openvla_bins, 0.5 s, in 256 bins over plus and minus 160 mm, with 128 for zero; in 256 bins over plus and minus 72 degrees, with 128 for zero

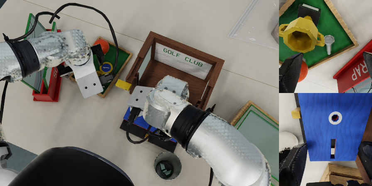R 71 69 633, 7 40 92, 42 -85 33, 70. L -145 -64 705, -10 18 98, -91 37 -16, 82. Camera 681, 0 -36 -93

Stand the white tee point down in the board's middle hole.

128 128 128 128 128 128 182 127 129 129 128 128 128 254
